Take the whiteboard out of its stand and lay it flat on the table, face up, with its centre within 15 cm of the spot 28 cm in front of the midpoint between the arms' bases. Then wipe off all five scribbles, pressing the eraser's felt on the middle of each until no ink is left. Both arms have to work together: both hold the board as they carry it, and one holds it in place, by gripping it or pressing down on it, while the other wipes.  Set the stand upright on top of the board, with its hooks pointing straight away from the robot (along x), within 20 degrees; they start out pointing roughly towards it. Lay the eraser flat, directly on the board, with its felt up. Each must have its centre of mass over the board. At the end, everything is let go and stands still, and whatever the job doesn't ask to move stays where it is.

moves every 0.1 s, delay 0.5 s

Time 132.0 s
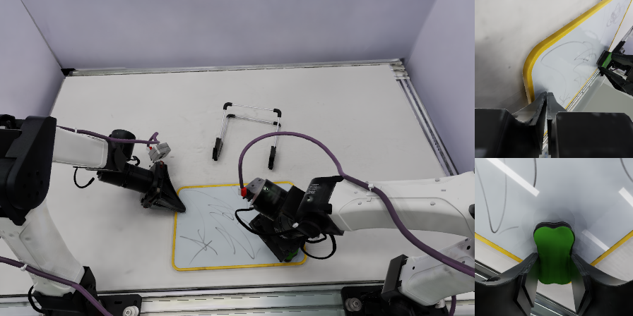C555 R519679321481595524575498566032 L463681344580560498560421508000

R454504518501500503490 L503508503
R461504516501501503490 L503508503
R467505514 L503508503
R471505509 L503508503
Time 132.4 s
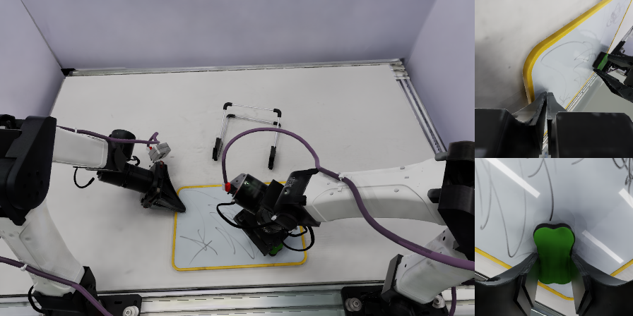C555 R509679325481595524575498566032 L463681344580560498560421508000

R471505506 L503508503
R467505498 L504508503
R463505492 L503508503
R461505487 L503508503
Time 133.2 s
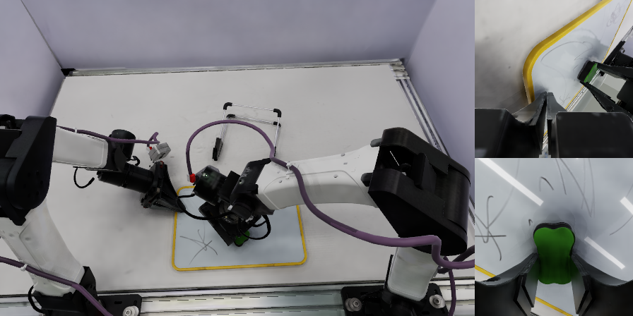C555 R492679329479594526575499567032 L463681344580560498560421508000

R477507490 L503508503
R486507499 L503508503
R492507506 L503508503
R499506519 L503508503
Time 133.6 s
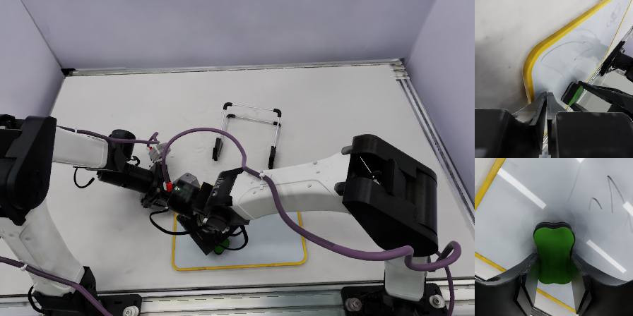C555 R479679323477594526574499567032 L463681344580560498560421508000

R504506528 L503508503
R508506537 L503508503
R511506543 L503508503
R511506543 L503508503
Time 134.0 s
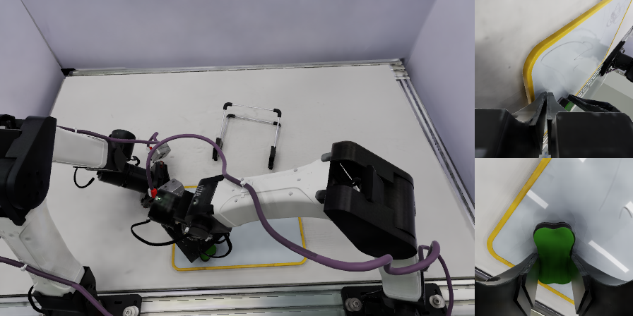C555 R474679321478594526574499567032 L463681344580560498560421508000

R510506542500497499490 L503508503
R509506541500496500490 L503508503
R508507542500496500490 L503508503
R507507538500496500490 L503508503
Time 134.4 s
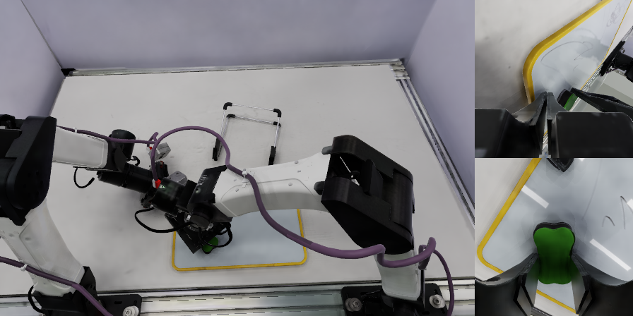C555 R477679329479594526577500564032 L463681344580560498560421508000

R505507535500496500490 L503508503
R504507528500496500490 L504508503
R504507523500496500490 L503508503
R511507517500497500490 L503508503
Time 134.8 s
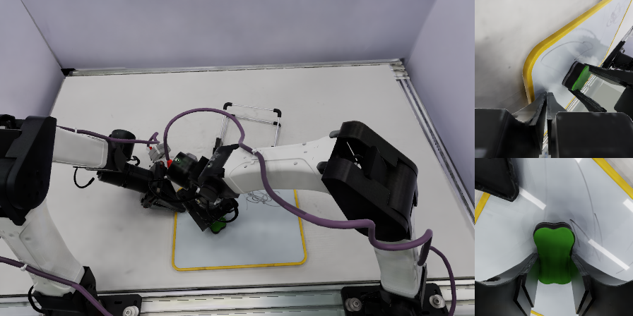C555 R481679340479594526577499564032 L463681344580560498560421508000

R518506512500497501490 L503508503
R527506507 L503508503
R537506503 L503508503
R544507501 L503508503
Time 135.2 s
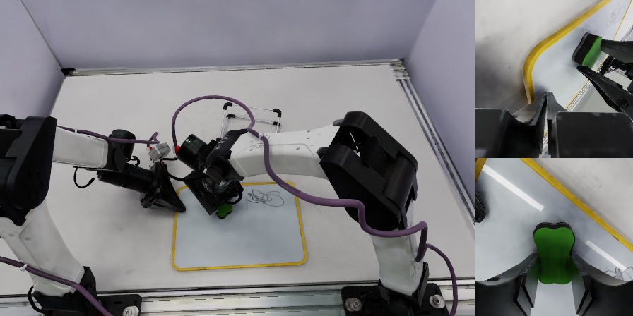C555 R484679348479594526576499565032 L463681344580560498560421508000

R545506499498498498490 L503508503
R544506497498497498490 L503508503
R543506496498497497490 L503508503
R539506496498497498490 L503508503
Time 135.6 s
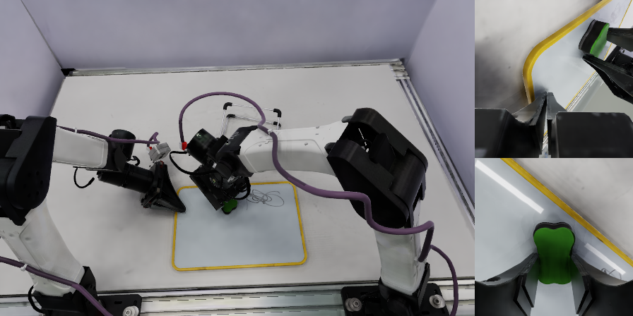C555 R489679350477593527576500565032 L463681344580560498560420508000

R535506497498497498490 L503508503
R529506498498497498490 L503508503
R525505498498497498490 L503508503
R517505498498497498490 L503508503
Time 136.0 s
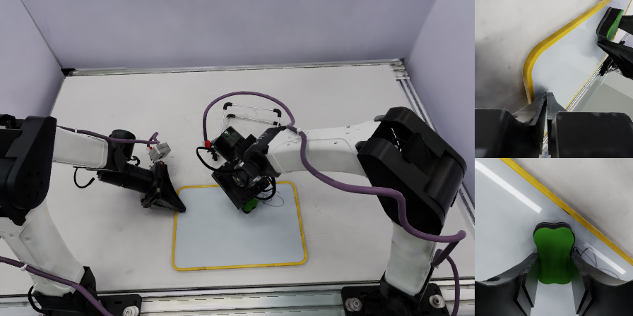C555 R501679350477593527576500565032 L463681344580560498560420508000

R512505498498497498490 L503508503
R509493498498498499490 L503508503
R509480498498499500490 L503508503
R514472495497501504490 L503508503
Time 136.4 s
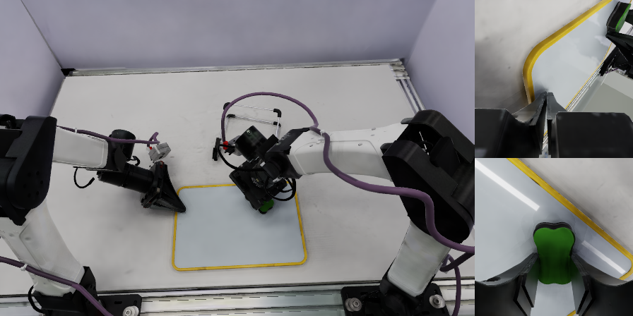C555 R510679350477594527576500565032 L463681344580560498560420508000

R516464496498503509490 L503508503
R520464495499505515490 L503508503
R525471490497506518490 L503508503
R527479485495506518490 L503508503
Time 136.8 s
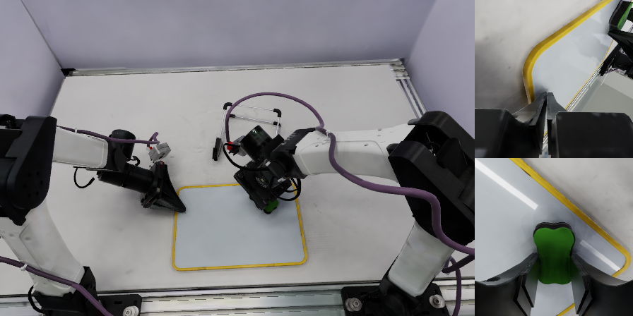C555 R512679349478594526576499565032 L463681344580560498560420508000

R521484486495505517490 L503508503
R514486489496504516490 L503508503
R505490492497501512490 L503508503
R503492493497500511490 L503508503
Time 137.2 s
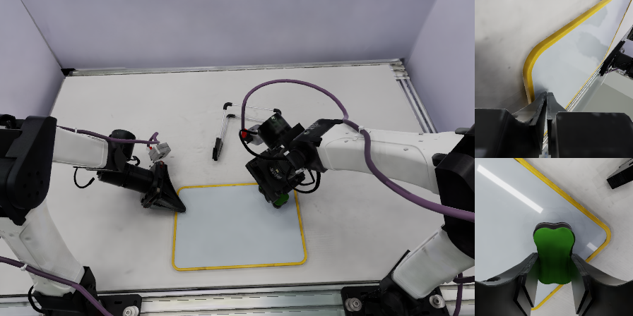C555 R518669349473592528579505561032 L463681344580560498560420508000

R502492494497500510490 L503508503
R504493494497501510490 L503508503
R504491496498501509490 L503508503
R502492496499500509490 L503508503
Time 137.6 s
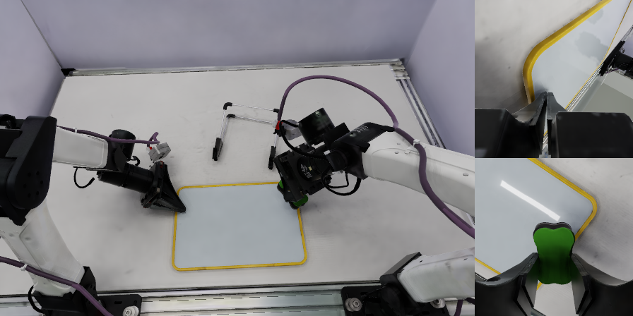C555 R527664346463588529583517553032 L463681344580560498560420508000

R502493495498499508490 L503508503
R503494495498499508490 L503508503
R502494496498499508490 L503508503
R500495497499498506490 L503508503
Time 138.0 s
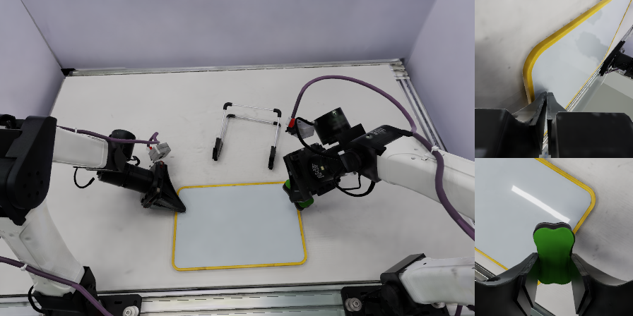C555 R530662345457586529583525550032 L463681344580560498560420508000

R497496498500497505490 L503508503
R496497498500497504490 L503508503
R496498499500497503490 L503508503
R496498500500497503490 L503508503
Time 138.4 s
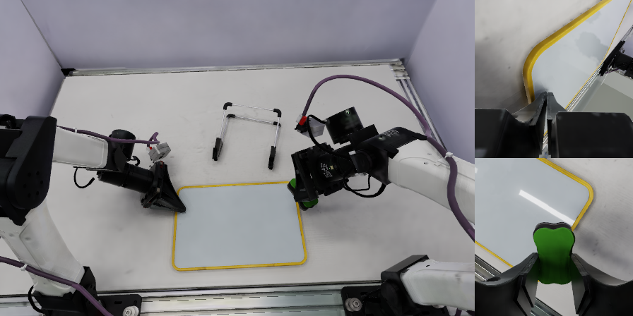C555 R533660344454584529583530547032 L463681344580560498560420508000

R496497500500497503490 L503508503
R496498500500497503490 L503508503
R498498501 L503508503
R499499502 L503508503
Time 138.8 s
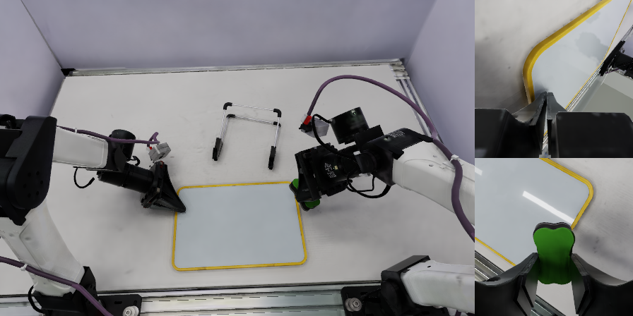C555 R533660343453583529583531546032 L463681344580560498560420508000

R499499502 L503508503
R499500502 L503508503
R499500502 L503508503
L503508503
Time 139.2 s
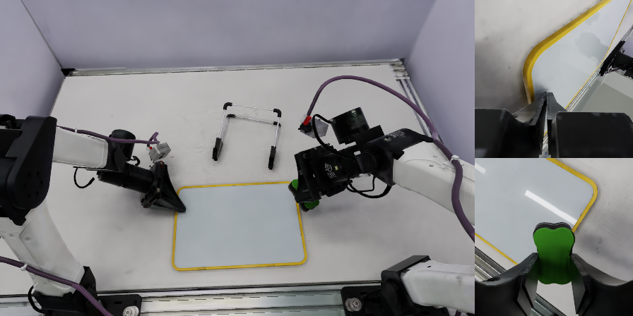C555 R532660343450582527581533548032 L463681344580560498560420508000

R499500502 L503508503
R499500502 L503508503
R499499502 L503508503
R499499502 L503508503
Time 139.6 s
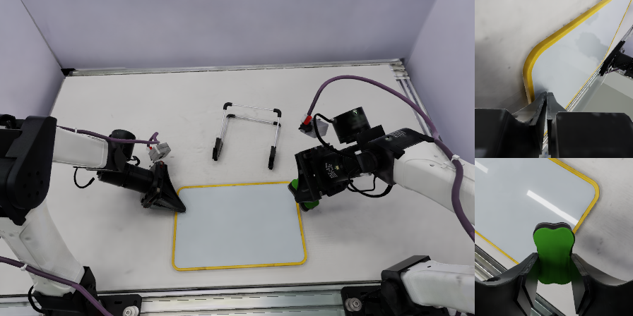C555 R532660343450582527581534549032 L463681344580560498560420508000

R499498502 L503508503
R499498502 L503508503
R489491509497503511490 L505491504504497496540
R479484515492506522490 L506473505504495492540
R468479521488509532490 L509461507506492487540
R462476523487510538490 L509460509506489486531
R456475521486509541490 L518452511506487476525
R454475520486509542490 L525444515507487470516
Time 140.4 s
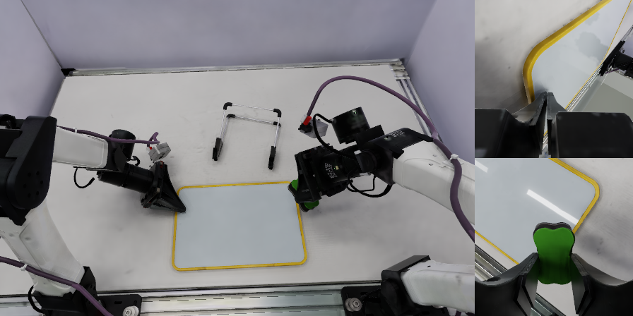C555 R532660343449582526580534548032 L464681344581559498559420508005

R453480517485509543490 L530441516508487465500
R454484515484509543490 L535435518510488462500
R453482516485509543490 L540433516512490462500
R452477518487509544490 L545430514514492462500
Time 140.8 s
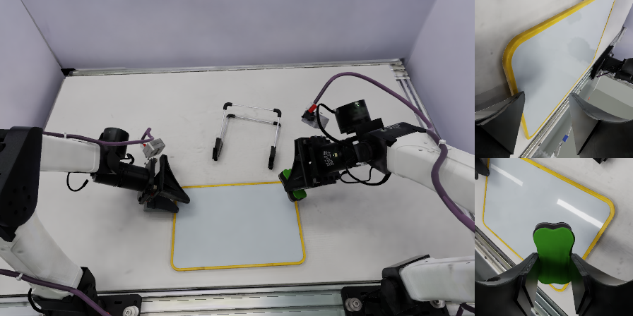C555 R525657349433570523573558536032 L464675344583556506555417510057

R455472517490508542490 L548434508514495464500
R460469517492509540490 L549441504512495466500
R468470513494508534490 L544447500511496470500
R476471510496507529490 L539448499512497473500
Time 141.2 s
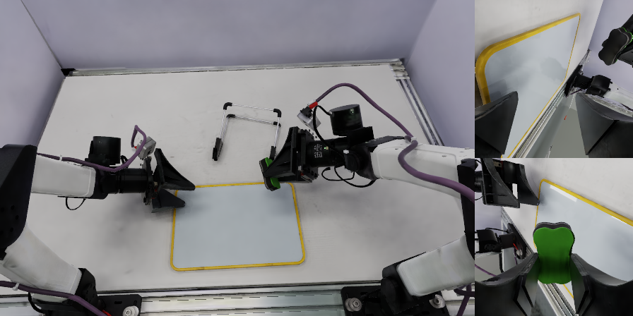C555 R513657354414546523550585516032 L468670349588541525538409517066

R488471508500506521490 L527451497512499478500
R497473506503505514490 L515456496511501483500
R500477504504504508490 L506463494509503487500
R501485503502503505490 L505471490507505491500
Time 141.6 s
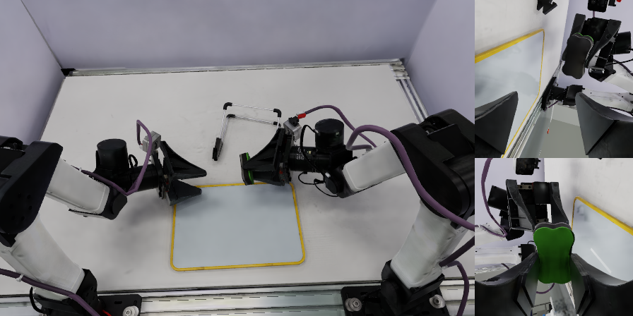C555 R501658358406522525523597499032 L477663353591523535519403514066

R501491502501503503490 L505477488505507493500
R501493502501503502490 L505481487504507494500
R501495501501503501490 L504482488505507494500
R501497500 L504484489505506495500
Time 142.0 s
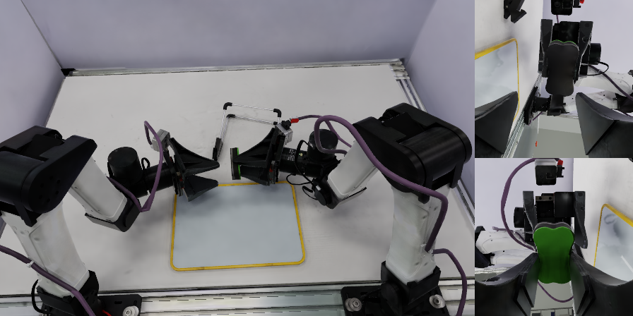C555 R496654359404506527505600494032 L484657355590508542505401509066

R501498499 L504487491505505497500
R500497498 L503492494504504499500
R500496498 L501496497503502500500
R500497499 L500497499
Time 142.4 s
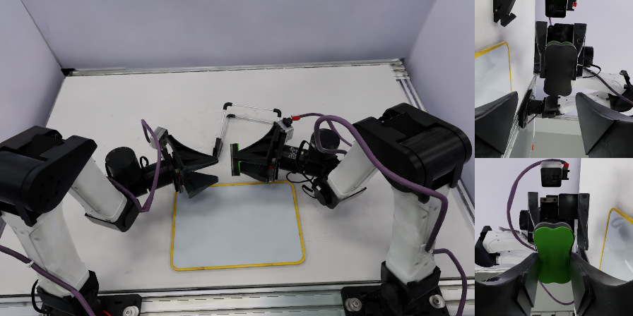C555 R496652360404503529502600496032 L484654355590504543501400508066

L500498501
hold
R500502500
L500502502
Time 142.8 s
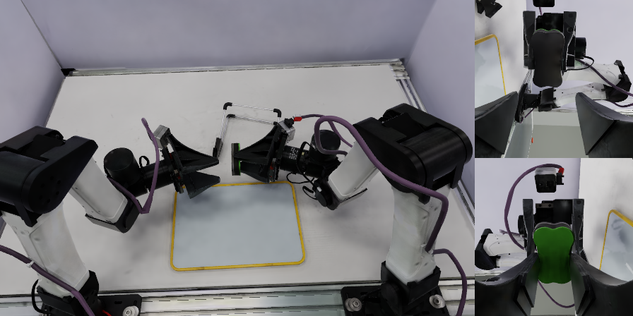C555 R496651360405503530502600495032 L486651353592500538498400505066

R500502499 L499502502
R500502499 L499502502
L500502501
L500501501
